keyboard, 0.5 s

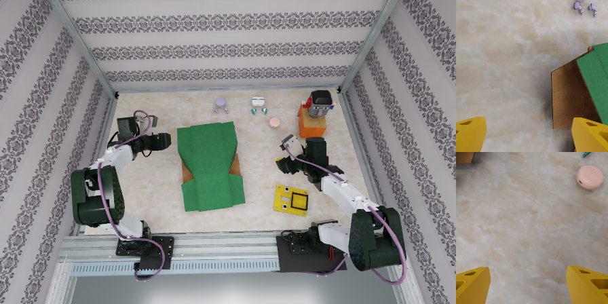R 212 854 462, -39 66 64, 80 -9 59, 57. L -281 848 544, 39 68 62, 92 -33 -22, 63. Camera 956, -1 87 49, 100 1 0

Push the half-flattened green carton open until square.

R> a89 r2 s83 k13 q42 j8 x27 L> d23 r14 s5 k24 e4 l35 x21
